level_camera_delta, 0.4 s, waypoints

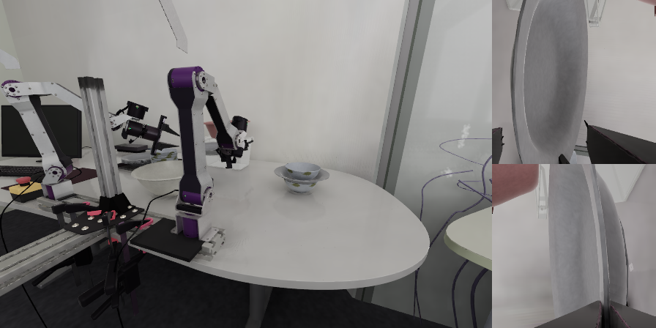R -114 173 853, -45 28 85, 12 96 -25, 3. L -295 133 860, 78 35 51, 30 -94 19, 40. Camera 348, 0 27 96, 100 0 0

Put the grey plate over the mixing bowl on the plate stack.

R498500500500499500497 L507505505501500498501
